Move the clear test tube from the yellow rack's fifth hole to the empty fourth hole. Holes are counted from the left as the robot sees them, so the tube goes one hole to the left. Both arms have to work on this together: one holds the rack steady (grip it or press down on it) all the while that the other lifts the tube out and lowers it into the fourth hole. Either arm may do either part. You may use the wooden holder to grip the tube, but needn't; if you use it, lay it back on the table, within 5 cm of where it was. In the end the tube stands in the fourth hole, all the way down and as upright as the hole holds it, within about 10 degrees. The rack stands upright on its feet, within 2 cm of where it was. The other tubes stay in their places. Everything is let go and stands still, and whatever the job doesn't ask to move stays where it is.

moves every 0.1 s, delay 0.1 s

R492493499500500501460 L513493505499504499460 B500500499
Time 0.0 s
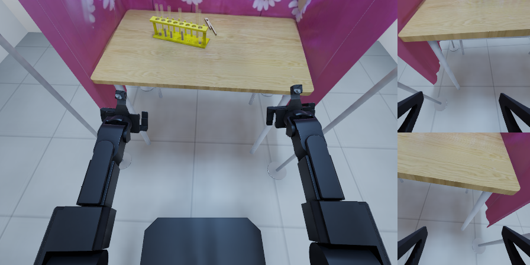C560 R580627351510553584599483499099e583606233 L440631347491553584599516500099e433606230

R486486497501501502460 L528486511498509499460
R480478497503501503466 L535478516500511498460
R483484497502500502486 L527476517502508498460
R485486496 L525478515501508499460
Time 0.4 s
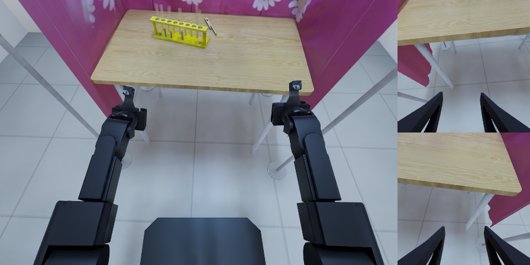C560 R575623350509553584599487498051e581607233 L447629350500556583599514490041e433606233

R484487494500500500500 L532481513500511498468
R478482494502500502500 L538476517501512498486
R483487495 L525480514501507499500
R484488494501500501500 L526481513500508499500
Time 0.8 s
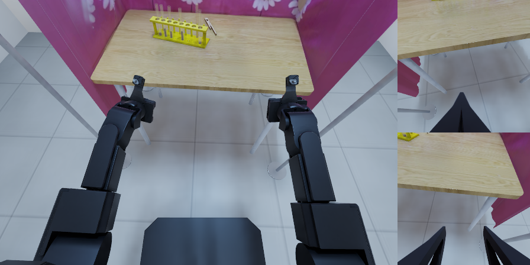C560 R569617349508552585599489497050e577607233 L457623354512557581597512478000e433605240

R484487494501501501500 L532483512499511499500
R478483494502500502500 L537477517500511499500
R483488495 L526483513500507498500
R486487495501500501500 L528487511499508498500
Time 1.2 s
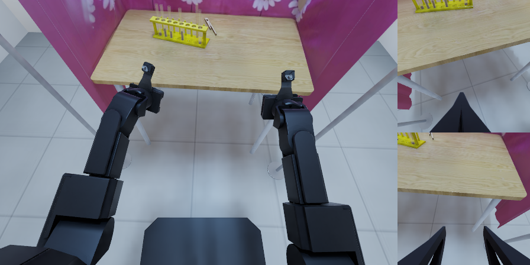C560 R563612348507552585600492496050e572608233 L467616359522557579593510466000e434603247

R485486494500501502500 L533490510497510499500
R478481494502501503500 L538485515498512498500
R483485496 L529485513499508498500
R484485496502500501500e500499503 L525489511498507499500
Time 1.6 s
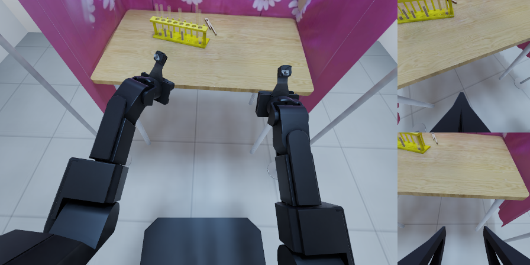C560 R557607347507552585600495495050e568609234 L478610363534558574588507454000e436600255

R485484495501501501500e501499505 L532489510497510499500
R481480497 L537487513498511499500
R489484498502500500500 L529484513499508498500
R487484499502500502500 L523491509498506499500
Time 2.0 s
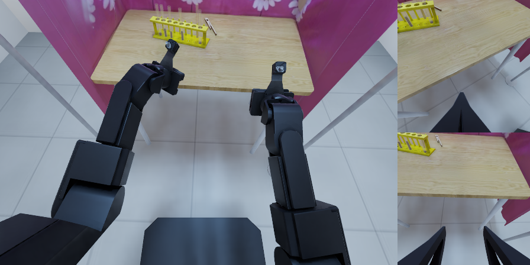C560 R551603345507552585600497494050e566609234 L488605367544559568583504444000e438597264

R488484500 L521495506498506500500
R489483501503500501500e504498509 L522494506498507500500
R491484501503500501500e509498510 L519492507499506499500
R493487501 L515494506499504500500
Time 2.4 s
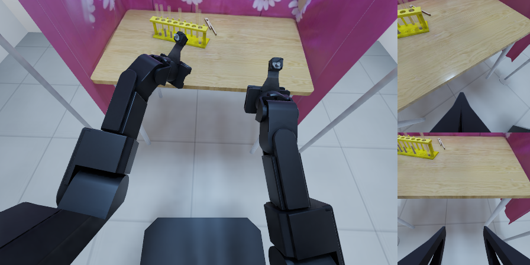C560 R547600344506552585600500493050e564609236 L494603369549559564578502437000e440595269

R497489501 L514497504498503500500
R496490501 L515497502499503500500
R496489501502501500500 L514496503499504500500
R497489501e509498508 L513496503499504500500
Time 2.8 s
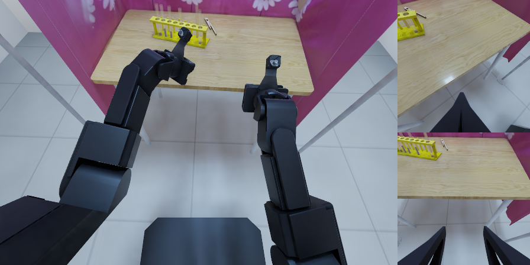C560 R545598343505552585600500494050e565608237 L497602370552560561576501435000e441593272

R494489501e511497509 L512495504
R496490502503498499500 L511496502
R501493501 L510498501
R501495500 L506499501
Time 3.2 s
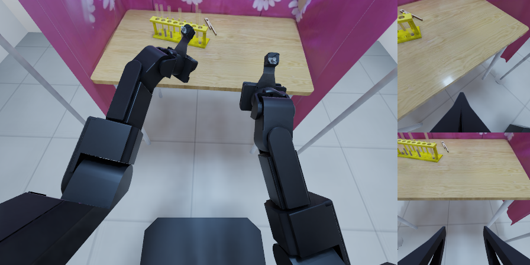C560 R543596343505552585600501493050e567608239 L500601371553560560575501433000e442592274

R502495501 L506498501
R501496501 L506498501
R502496501 L506498501
R501496501 L505498500
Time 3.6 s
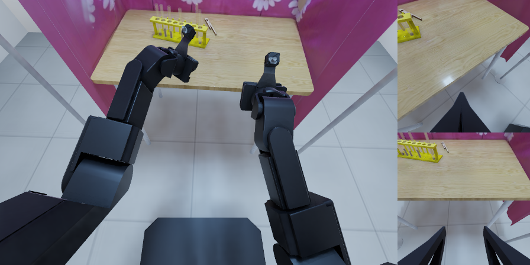C560 R543596343505551586600501493050e567608239 L500601371553560560574501433000e442592274

R500497501 L503499500
R500498501
R500499500
hold
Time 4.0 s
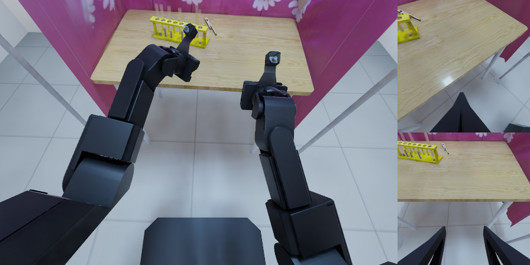C560 R544595344505551586600501494050e567608239 L501600372554560559574501433000e443591275

B505502501
B509503501
B514505502
B518507502
B519508502
B519508502
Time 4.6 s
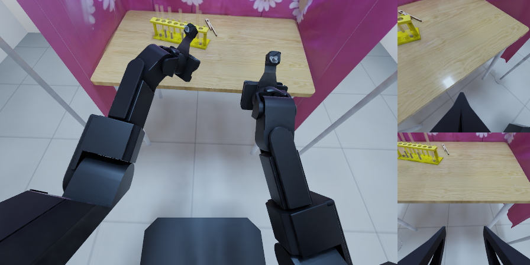C560 R544595344505551586600500494050e567608239 L501600372554560559574501433000e443591275

B519508502
B519508502
B519508502
B519508502
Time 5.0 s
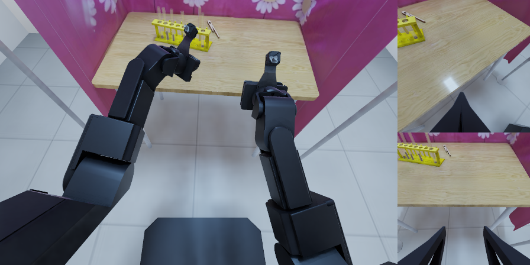C560 R544595344505551586600500494050e567608239 L501600372554560559574501433000e443591275

B519508502
B519508502
B519508502
B519508503
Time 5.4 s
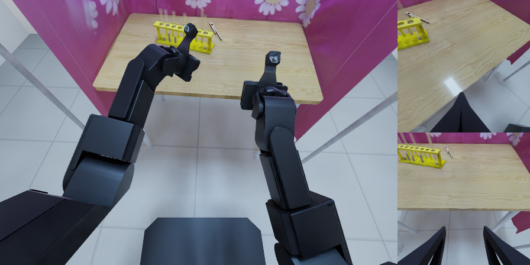C560 R544595344505551586600500494050e567608239 L501600372554560559574501433000e443591275

B519508503
B519508503
B519508502
B519508502
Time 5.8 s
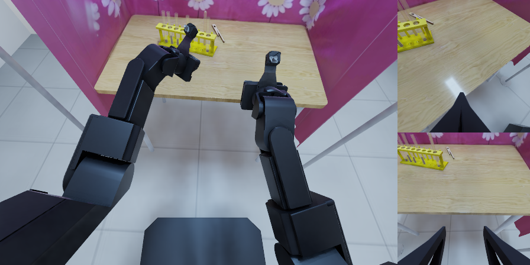C560 R544595344505551586600500494050e567608239 L501600372554560559574501433000e443591275

B519508502
B519508502
B519508502
B519508502
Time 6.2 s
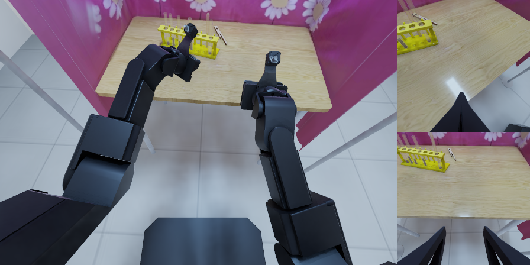C560 R544595344505551586600500494050e567608239 L501600372554560559574501433000e443591275

B519508503
B519508503
B519508503
B519508502
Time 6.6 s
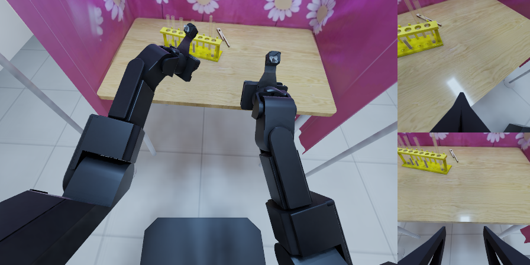C560 R544595344505551586600500494050e567608239 L501600372554560559574501433000e443591275

B519508502
B519508502
B519508502
B519508502
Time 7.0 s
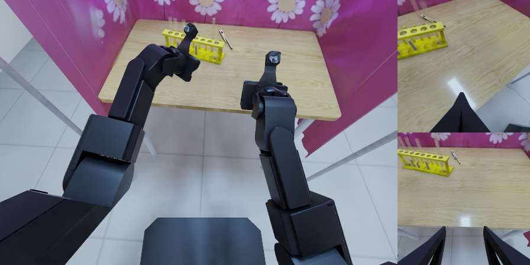C560 R544595344505551586600500494050e567608239 L501600372554560559574501433000e443591275

B519508502
B519507503
B519507503
B519508503
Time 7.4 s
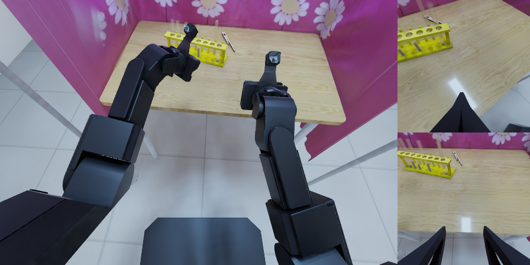C560 R544595344505551586600500494050e567608239 L501600372554560559574501433000e443591275

B519508502
B520508502
B520508502
B520508502
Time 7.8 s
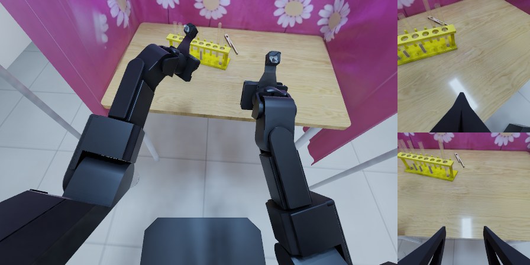C560 R544595344505551586600500494050e567608239 L501600372554560559574501433000e443591275

B519508502
B519508503
B519508503
B519508503
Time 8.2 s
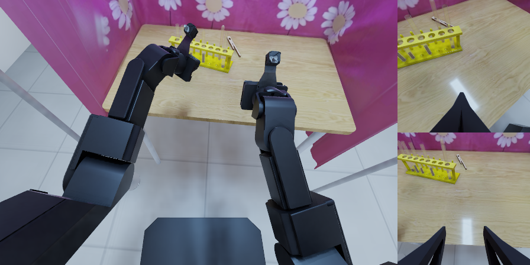C560 R544595344505551586600500494050e567608239 L501600372554560559574501433000e443591275

B519508502
B519508502
B519508502
B519508502
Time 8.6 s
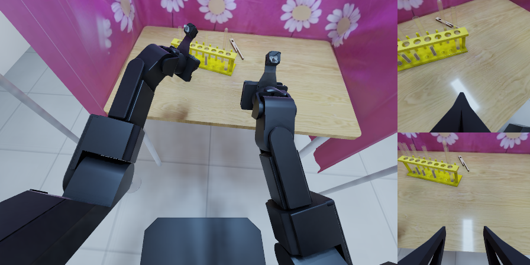C560 R544595344505551586600500494050e567608239 L501600372554560559574501433000e443591275

B519508503
B519508503
B519508502
B519508502
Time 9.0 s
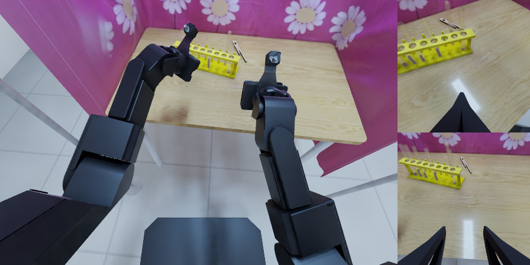C560 R544595344505551586600500494050e567608239 L501600372554560559574501433000e443591275

B519508502
B519508503
B519508503
B519508502
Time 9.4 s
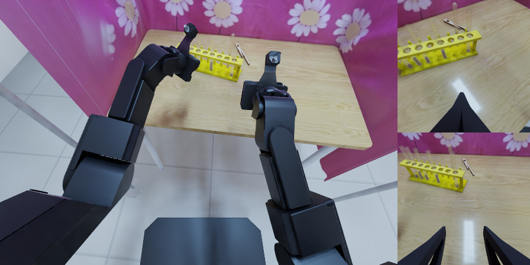C560 R544595344505551586600500494050e567608239 L501600372554560559574501433000e443591275

B519508502
B519507502
B519507502
B519507503
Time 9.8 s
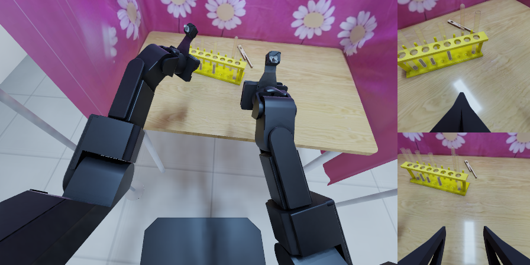C560 R544595344505551586600500494050e567608239 L501600372554560559574501433000e443591275

B519508503
B519508503
B519508502
B519508502
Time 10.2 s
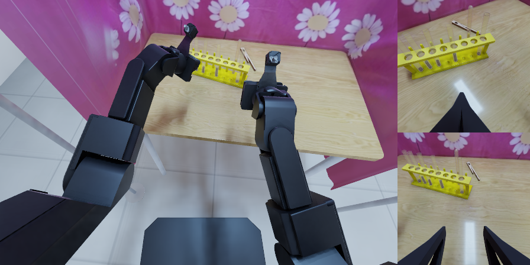C560 R544595344505551586600500494050e567608239 L501600372554560559574501433000e443591275

B519508502
B519508502
B519508502
B519508503
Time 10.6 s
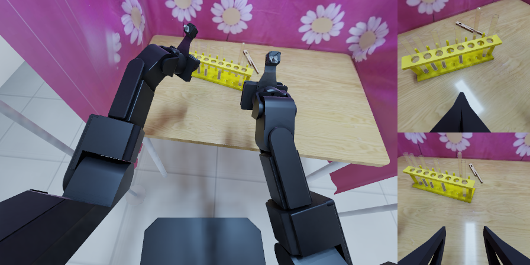C560 R544595344505551586600500494050e567608239 L501600372554560559574501433000e443591275

B519508503
B519508503
B520508502
B520508502
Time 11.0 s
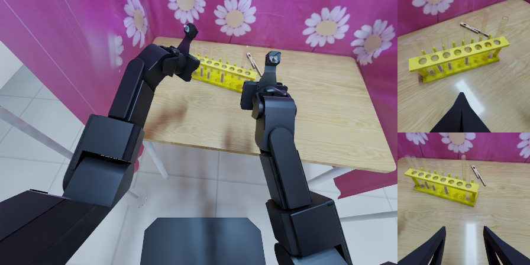C560 R544595344505551586600500494050e567608239 L501600372554560559574501433000e443591275

B520508502
B519508502
B519508502
B519508503
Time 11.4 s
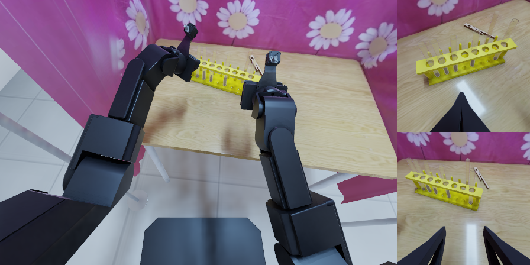C560 R544595344505551586600500494050e567608239 L501600372554560559574501433000e443591275

B519508503
B519508502
B519508502
B519508502
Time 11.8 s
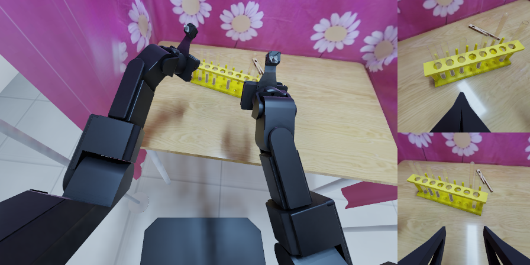C560 R544595344505551586600500494050e567608239 L501600372554560559574501433000e443591275

B519508503
B519507503
B519507502
B519507502
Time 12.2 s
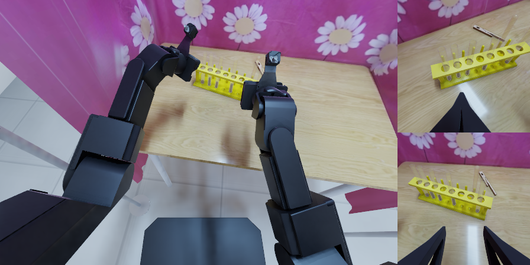C560 R544595344505551586600500494050e567608239 L501600372554560559574501433000e443591275

B519508502
B519508503
B519508503
B519508502
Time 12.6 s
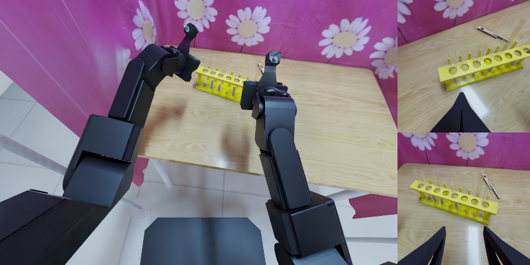C560 R544595344505551586600500494050e567608239 L501600372554560559574501433000e443591275

B519508502
B519508502
B519508502
B519508503
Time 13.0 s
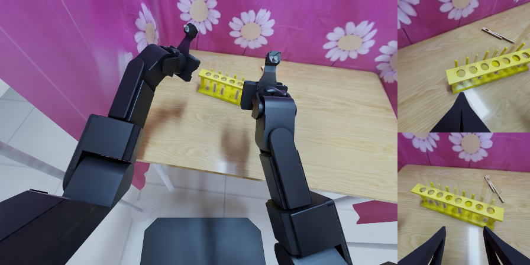C560 R544595344505551586600500494050e567608239 L501600372554560559574501433000e443591275

B519508503
B519508503
B515506502
B510504501
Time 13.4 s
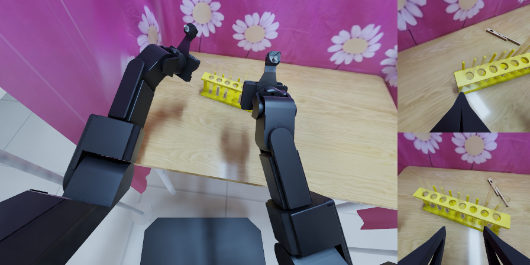C560 R544595344505551586600500494050e568608239 L501600372554560559574501433000e443591275

B506502500
hold
hold
hold
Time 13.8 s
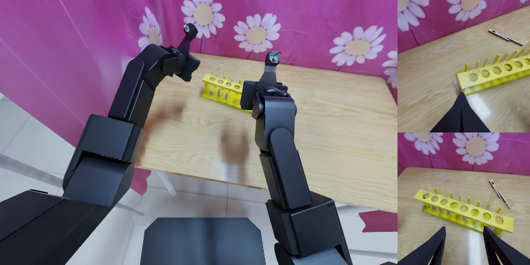C560 R544595344505551586600500494050e567608240 L501600372554560559574501433000e443591276

hold
R501506511 L509507509500504500500
R502512521 L519514517500508500500
R502512518 L514512515499505501500
R503510515 L513512511498503501500
R503508514e507496512 L514517509499504501500
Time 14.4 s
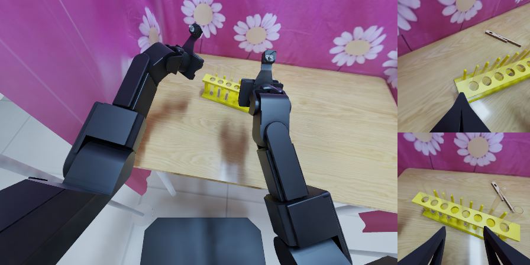C560 R543598348504549587600501494050e568607242 L506603376558559556569500428000e444587281

R503509515e508495514 L514519509499505501500
R505506513 L512513509499504501500
R501507509 L508510508499502502500
R500506510 L507509503
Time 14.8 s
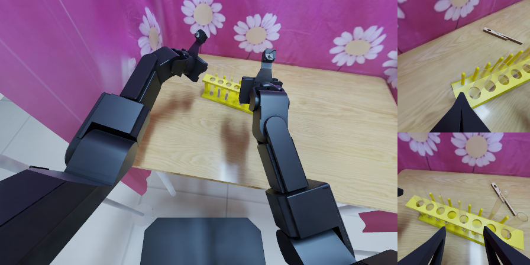C560 R544600353505550587600501493050e569606245 L509610380561559552566499425000e445583286

R501505510 L505508500
R501505510 L503508499
R502505509 L503508499
R502505509e506496510 L504507499
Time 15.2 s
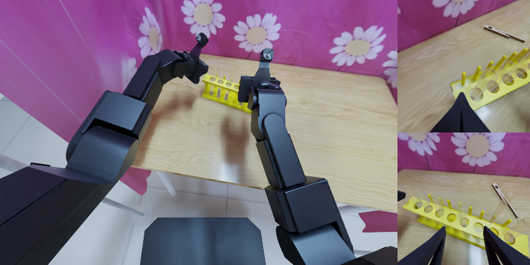C560 R544602355505550587600501494050e569606247 L510613381561560552566499424000e446582287

R502504510e507496510 L504508499
R502502508 L504505499
R501502504 L504502499
R500502502 L504499500e499496503
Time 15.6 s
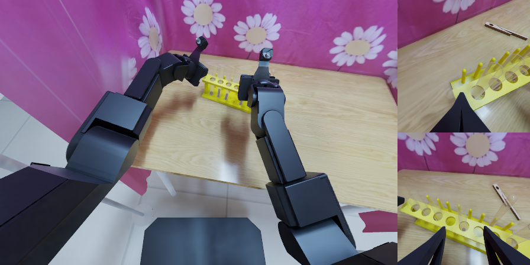C560 R545603357505550587600501493050e571605249 L510615380561560552566499425000e446582287

R500501502 L504499500e499496503
R500502502
R500502502 L499497502
R501500502 L498499501
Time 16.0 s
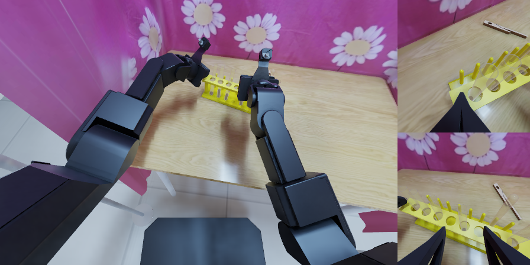C560 R544603358505550586600501494050e571605249 L511615380560561551565500424000e446581287

R501499502 L499499501
hold
hold
hold
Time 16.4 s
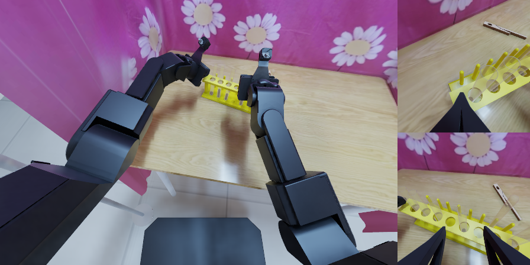C560 R545603358505550586600501494050e571605250 L511615380561560552565500424000e446581288

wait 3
R499503506499499500500 L500502500
R498506512 L500505501
R500508516498500500500 L499509500
R500511516497501500500 L498511499
